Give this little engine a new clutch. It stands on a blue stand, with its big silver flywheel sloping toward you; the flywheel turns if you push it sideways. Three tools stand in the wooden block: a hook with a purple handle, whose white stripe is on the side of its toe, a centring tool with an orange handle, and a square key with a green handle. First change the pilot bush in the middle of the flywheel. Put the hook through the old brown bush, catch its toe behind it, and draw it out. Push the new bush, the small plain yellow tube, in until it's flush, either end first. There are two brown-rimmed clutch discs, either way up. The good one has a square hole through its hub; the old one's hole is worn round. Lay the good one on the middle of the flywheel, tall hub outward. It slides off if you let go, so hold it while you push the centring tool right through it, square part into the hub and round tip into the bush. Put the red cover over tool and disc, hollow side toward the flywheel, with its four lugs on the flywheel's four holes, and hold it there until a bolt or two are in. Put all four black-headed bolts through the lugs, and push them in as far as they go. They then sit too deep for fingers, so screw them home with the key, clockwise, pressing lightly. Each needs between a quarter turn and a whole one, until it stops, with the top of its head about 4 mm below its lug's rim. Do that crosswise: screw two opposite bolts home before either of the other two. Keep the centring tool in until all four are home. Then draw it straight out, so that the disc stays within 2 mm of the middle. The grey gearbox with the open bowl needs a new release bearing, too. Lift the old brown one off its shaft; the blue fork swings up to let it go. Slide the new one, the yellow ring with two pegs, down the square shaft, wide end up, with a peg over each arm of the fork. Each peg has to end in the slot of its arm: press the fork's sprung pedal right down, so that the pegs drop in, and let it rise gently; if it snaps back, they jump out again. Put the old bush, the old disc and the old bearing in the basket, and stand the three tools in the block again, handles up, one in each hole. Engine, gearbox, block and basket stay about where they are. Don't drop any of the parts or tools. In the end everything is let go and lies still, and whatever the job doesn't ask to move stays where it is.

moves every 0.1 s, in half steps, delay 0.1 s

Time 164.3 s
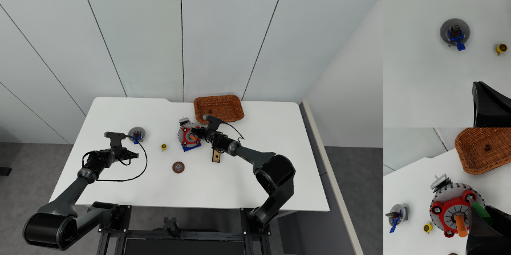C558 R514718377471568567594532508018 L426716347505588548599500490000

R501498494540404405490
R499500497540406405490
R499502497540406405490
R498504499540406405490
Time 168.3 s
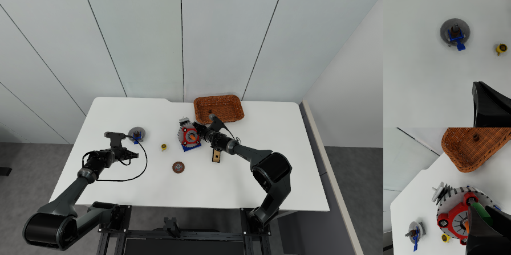C558 R513720380473568568571562467018 L426716347505588548599500490000

R509474477500496496490
R509474477514462464490
R506482482526432436490
R500488484534412418490
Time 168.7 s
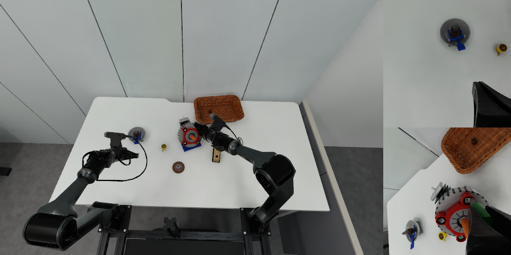C558 R515717378474569567583551479018 L426716347505588548599500490000

R499490486537404410490
R501488487538402408490
R501488487539402407490
R501490487538402408490
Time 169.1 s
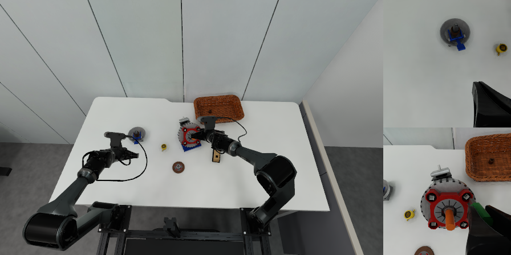C558 R516718376472570566593503536018 L426716347505588548599500490000

R500490488539402409490
R500492488538400408490
R497492489538400408490
R494492490537400410490
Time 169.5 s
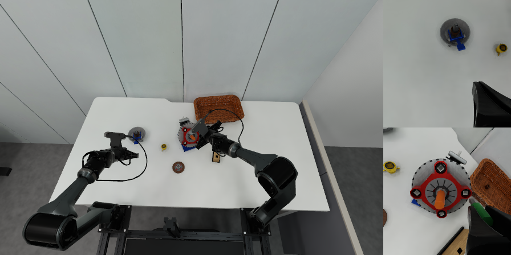C558 R518718375473572564549453574018 L426716347505588548599500490000

R493492491538400411490
R495492493538400411490
R495494493537400410490
R496494491537400410490
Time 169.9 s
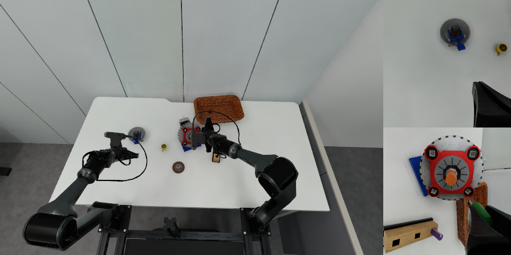C558 R519717376475573563475432569018 L426716347505588548599500490000

R498496492535402412490
R496500495524434442490
R493504500512466472490
R495502501503488495490
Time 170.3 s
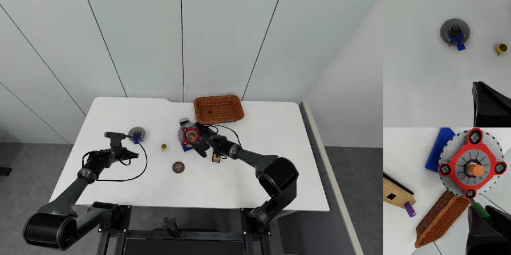C558 R519716377476573564427443539018 L426716347505588548599500490000

R496504500
R497504498
R497502498
R497504498
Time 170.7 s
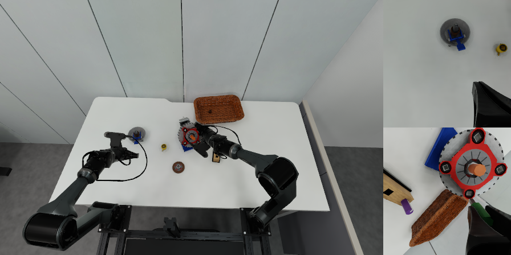C558 R519716377476573564426444537018 L426716347505588548599500490000

R498504496
R498504496
R499504497
hold
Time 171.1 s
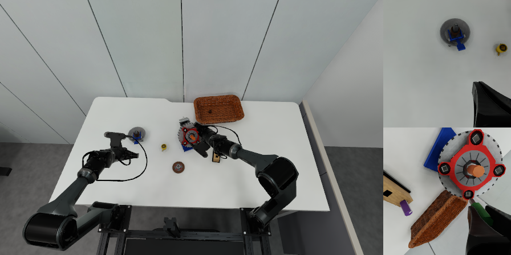C558 R518717377475573563426443536018 L426716347505588548599500490000

hold
hold
hold
hold
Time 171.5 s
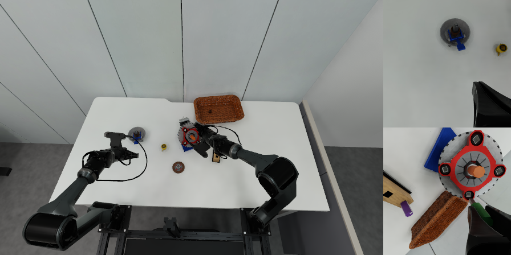C558 R518717377475573563427443537018 L426716347505588548599500490000

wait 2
R499504502
R497510501501498498490
R495510504
R494508506
R495506509
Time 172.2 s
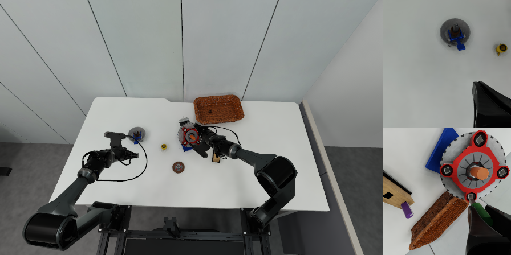C558 R518719377475574563426444536018 L426716347505588548599500490000

R494504510
R495502513
R494500515
R493500517
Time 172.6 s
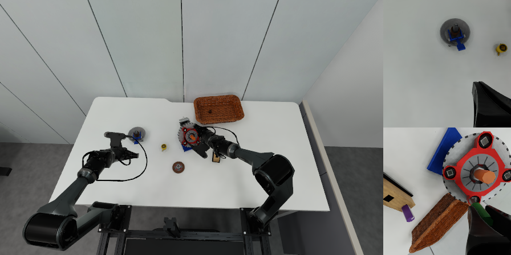C558 R518721378475574562425444536018 L426716347505588548599500490000

R493502517
R500500500500500500490
R500500500
hold
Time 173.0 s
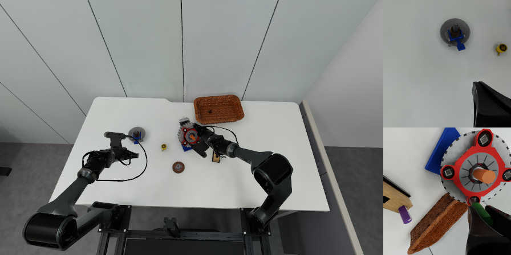C558 R517721379475574563425444536018 L426716347505588548599500490000

hold
hold
hold
R503490490
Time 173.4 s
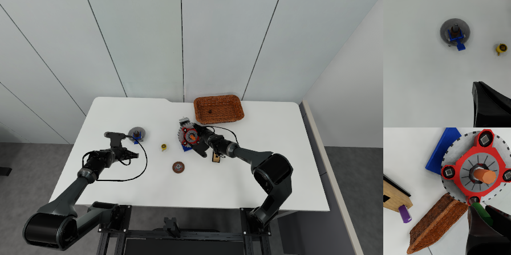C558 R517721379475574562425444536018 L426716347505588548599500490000

R507480481
R508474479489530531490
R506472482479562560490
R500468488471586585490
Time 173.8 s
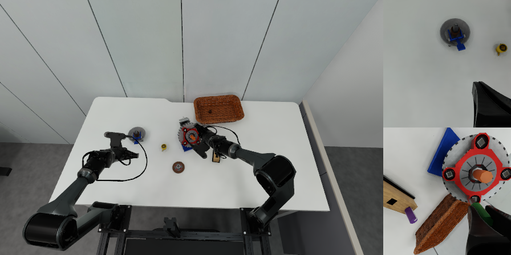C558 R518720376473575561439438549018 L426716347505588548599500490000

R501466491467596592490
R502468492465600595490
R503470490465600595490
R502470492465600595490
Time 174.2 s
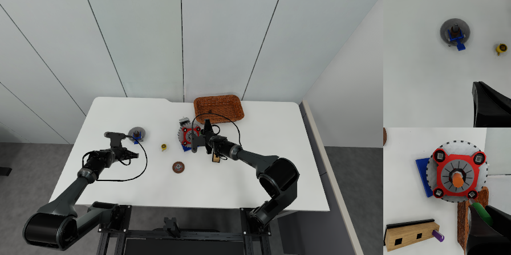C558 R518718373471573562509438578018 L426716347505588548599500490000

R501468494467600596490
R497480505478568566490
R493492517490534536490
R492496518500510512490
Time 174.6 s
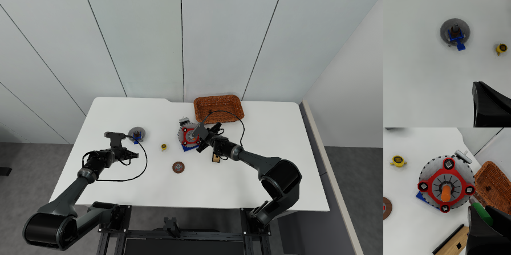C558 R517717372471571564562463569018 L426716347505588548599500490000

R492500518
R493500517
R493498517
R492496514
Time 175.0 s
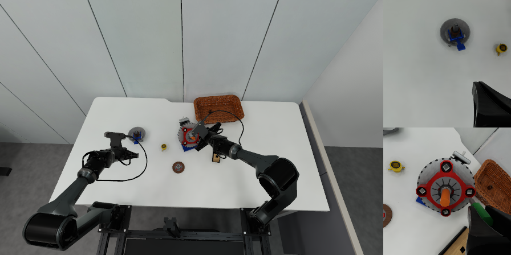C558 R517718373471571564563465569018 L426716347505588548599500490000

R494492510
R495490509
R496490507
R495490509
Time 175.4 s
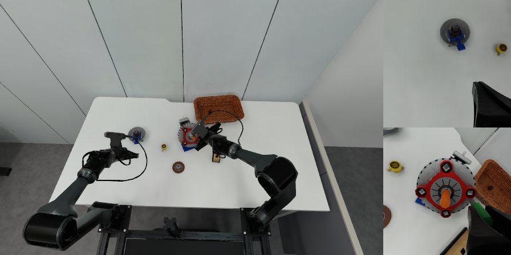C558 R516719374471571564563465569018 L426716347505588548599500490000

R495490509
R496492507
R498496503
hold
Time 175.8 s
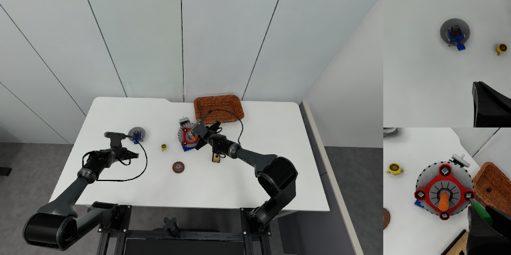C558 R516718375470570565563464569018 L426716347505588548599499490000

hold
hold
R498504503
R496506507
R496508507
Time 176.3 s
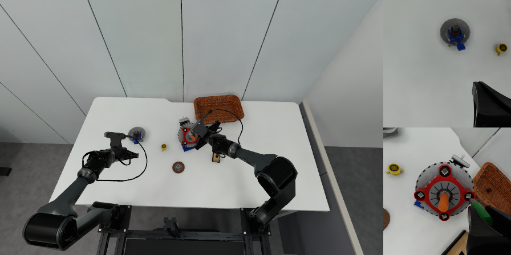C558 R515718375470570565563464569018 L426716347505588548599499490000

R498508508
R498508508
R497508510
R495508509
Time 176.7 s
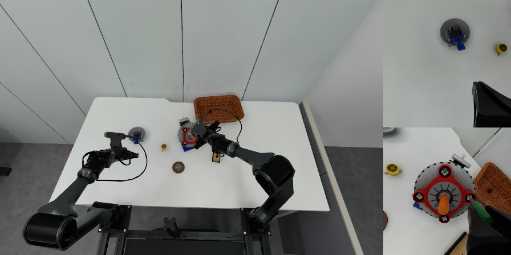C558 R515720377470570565563464569018 L426716347505588548599499490000

R497508510
R497510510
R497510510
R499506506491522520490
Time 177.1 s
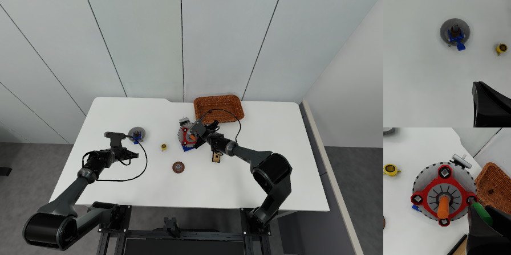C558 R514721378470570565563464569018 L426716347505588548599499490000

R502504504483544541490
R502500501477558556490
R502500501474566564490
R500500500472566563490
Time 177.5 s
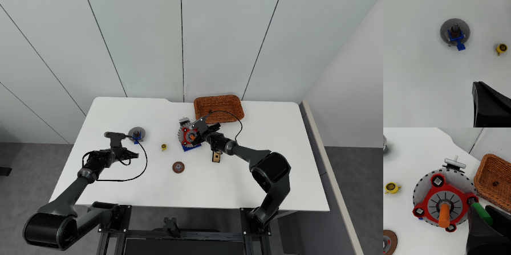C558 R514721379470569566585489551018 L426716347505588548599499490000

R500500500471566564490
R500498500473566565490
R500498500473568565490
R498500499473566565490
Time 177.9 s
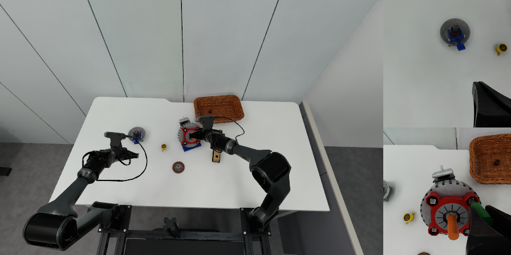C558 R513721379471568567595526515018 L426716347505588548599499490000

R501498498473566565490
R500500500500500500490
R500500500500500500490
hold
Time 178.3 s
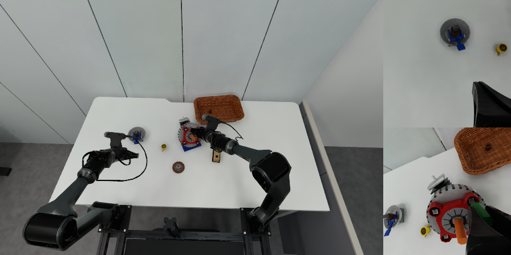C558 R513721379472569567592538499018 L426716347505588548599499490000

R497496501
R497496501
R497496501
R497496501
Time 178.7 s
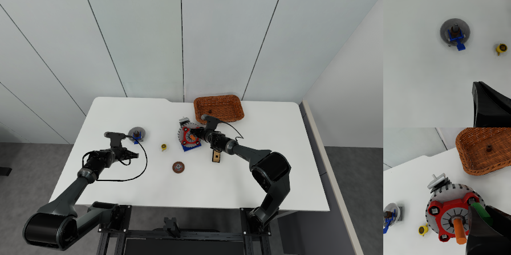C558 R513721379472569567592540497018 L426716347505588548599499490000

R498494496505490491490
R497490494508478482490
R503476479508480482490
R510464467506484485490
R503458455514462469490
R494462450521436445490
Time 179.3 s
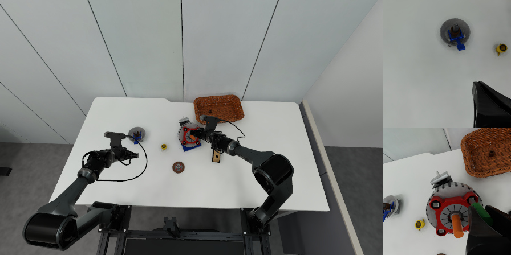C558 R514717376470568567594531511018 L426716347505588548599499490000

R491472448528416424490
R491476448531408416490
R493478452533406413490
R493480457534404411490
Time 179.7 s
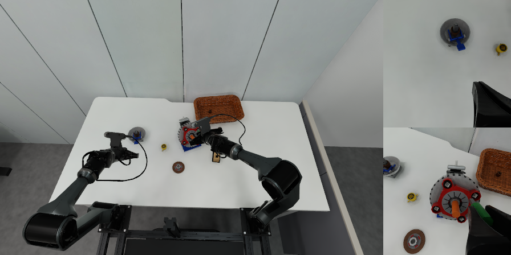C558 R512712369466570563580486558018 L426716347505588548599499490000

R492484463537402410490
R490484469539400409490
R489484480542398409490
R486484487543398407490
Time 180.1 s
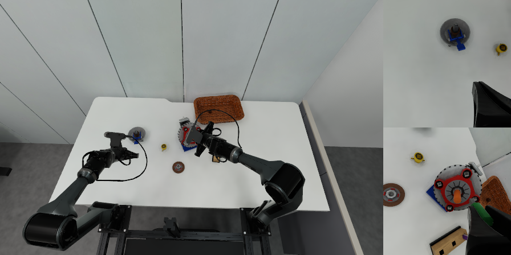C558 R511711365468575558519445581018 L426716347505588548599499490000

R482484494546398406490
R479488500547398407490
R475494504548400406490
R473500507549400404490
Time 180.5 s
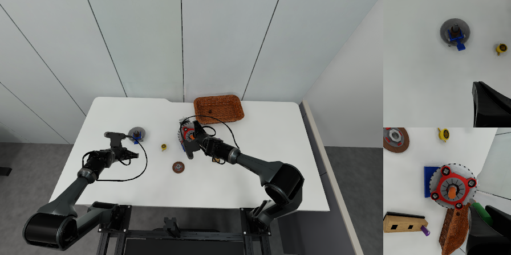C558 R509708366472575560446436555018 L426716347505588548599499490000

R468504511548402406490
R466504515550404407490
R471516522532434438490
R477528528516466468490
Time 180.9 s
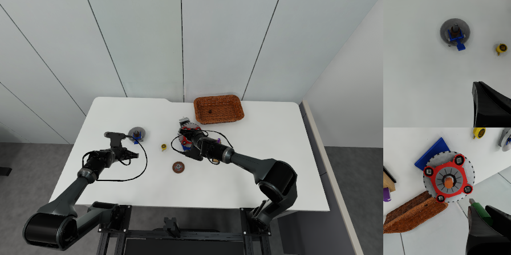C558 R503707370476573564406466502018 L426716347505588548599499490000

R484528523504488489490
R493522519503496495490
R496514514
R496512511
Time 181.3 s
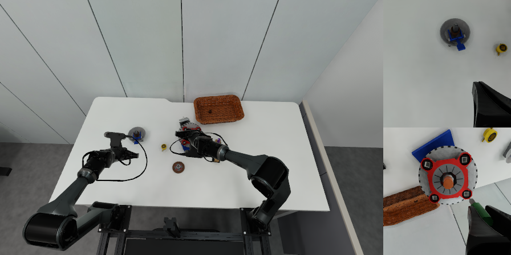C558 R501711374475572565404471496018 L426716347505588548599499490000

R499510506
R501506503
R502504501
R503504499
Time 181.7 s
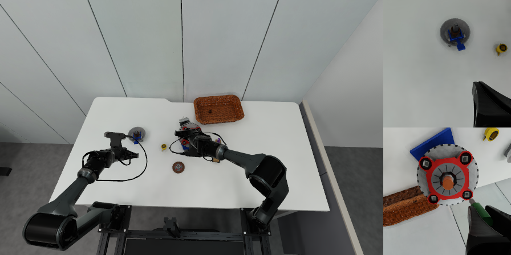C558 R500712375475572565404471496018 L426716347505588548599499490000

R503504499
hold
hold
hold
hold
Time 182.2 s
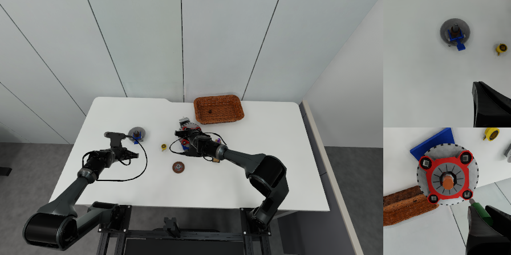C558 R501712375475572565404471496018 L426716347505588548599499490000

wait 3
R502508501497500501490
R501514503496500500490
R501514503
R498512503
R495508509
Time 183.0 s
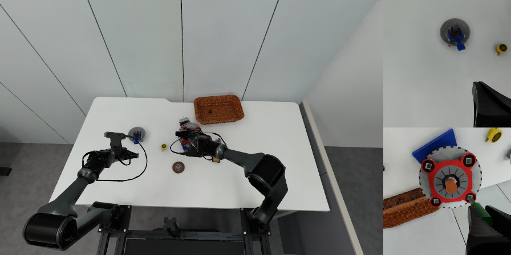C558 R501714375476573563404471497018 L426716347505588548599499490000

R494508510
R493506512
R490502513
R490500513
